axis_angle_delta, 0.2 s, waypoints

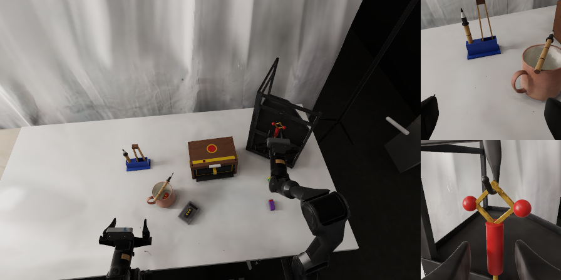R 454 -275 223, 98 -18 -2, -18 -98 0, 42. L 176 293 152, 93 0 -37, -7 -98 -17, 100. Camera -121 25 1057, 56 -4 -82, -9 -100 -1

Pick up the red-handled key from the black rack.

right position: 0.1 -0.2 -0.2; rotation: 0.81 0.58 -0.09 0.6; gripper: 4.2
